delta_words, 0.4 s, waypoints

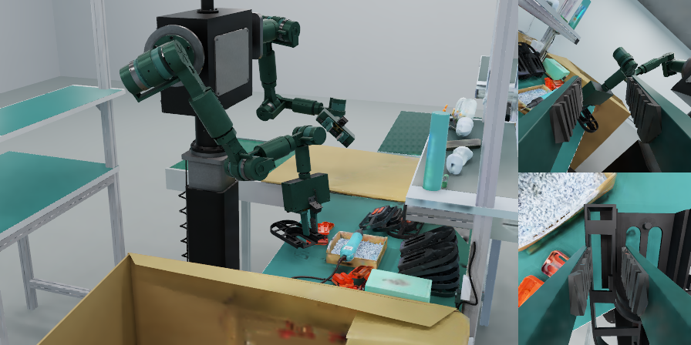R 158 816 1722, 12 98 -16, -80 0 -60, 25. L 258 593 2019, -14 -12 -98, -74 -64 19, 39. Base. Camera 891, 0 34 94, 100 0 0

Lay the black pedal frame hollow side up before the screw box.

R right 1 down 16 away 1 close 25 L close 1 B500500500
